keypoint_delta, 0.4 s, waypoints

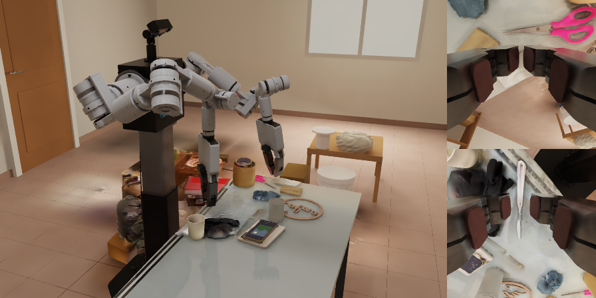R -61 815 1593, -1 100 0, -31 -1 95, 41. L 257 836 1927, 19 98 8, -47 2 88, 21. Camera 895, 0 34 94, 100 0 0

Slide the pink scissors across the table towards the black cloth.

R500500500498500504501500496 L499506499505500499500500507
